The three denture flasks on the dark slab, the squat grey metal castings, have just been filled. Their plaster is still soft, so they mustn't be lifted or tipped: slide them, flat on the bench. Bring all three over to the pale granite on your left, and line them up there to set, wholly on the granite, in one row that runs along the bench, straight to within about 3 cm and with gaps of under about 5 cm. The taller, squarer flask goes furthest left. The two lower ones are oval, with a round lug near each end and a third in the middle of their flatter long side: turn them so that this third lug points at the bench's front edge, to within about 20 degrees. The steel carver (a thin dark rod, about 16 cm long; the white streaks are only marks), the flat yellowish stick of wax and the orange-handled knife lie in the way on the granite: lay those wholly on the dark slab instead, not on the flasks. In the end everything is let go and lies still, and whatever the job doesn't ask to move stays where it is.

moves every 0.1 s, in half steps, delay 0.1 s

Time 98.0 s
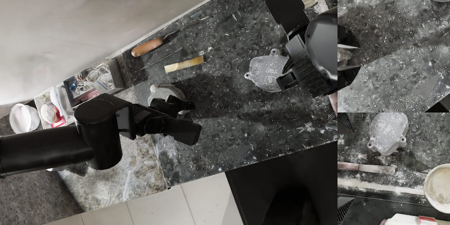C618 R494676264500600500588500547103e545544251 L412699235509600498473500404033e354574210

L498526499
L499520497
L500520500
L492518504
L488514504
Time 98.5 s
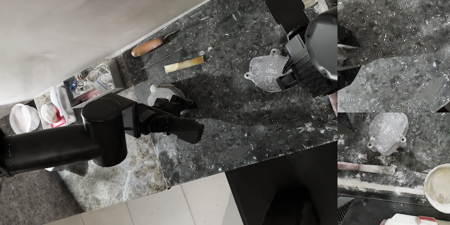C618 R494676264500600500588500547103e545544251 L412704235509600498473500404033e355577210

L481508506e489510490
L479504505e485508488
L485502514499488502500
L487500525499478502500
L489500524502482501500
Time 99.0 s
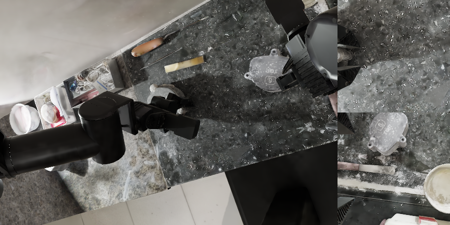C618 R494676264500600500588500547103e545544251 L409705236509600497477499403033e353579208

L485500524502482501500
L482502526501476503500
L480502531503474503500
L482502527501476503500
L479500524499476502500
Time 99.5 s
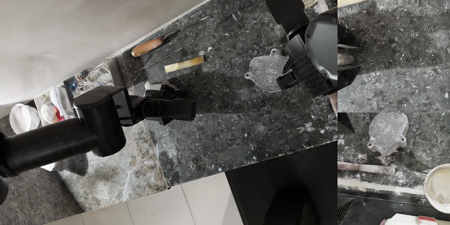C618 R494676264500600500588500547103e545544251 L405705242508600499497500400033e353581207

L475500527501476503500
L483502517501486503500
L484502515501486503500
L478500515501480503500
L472500520501476504500
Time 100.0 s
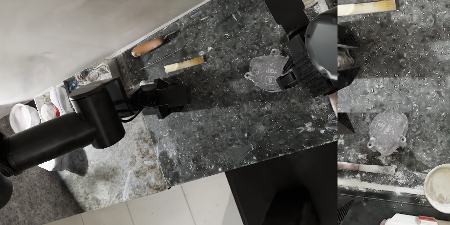C618 R494676264500600500588500547103e545544251 L401705246506600501513500401033e353583206

L478502515499484502500
L480502514499486502500
L474502512499482502500
L467502516501478503500
L468502512501480503500
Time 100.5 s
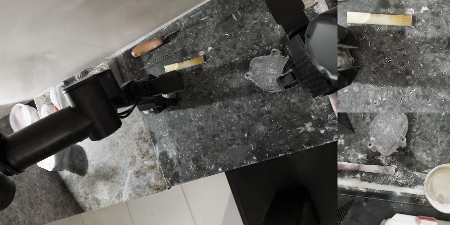C618 R494676264500600500588500547103e545544251 L396705250505600501529499404033e352585205

L468502508501484503500
L468502506499484502500
L464502504499484502500
L463500504499484502500
L467500503500486500500
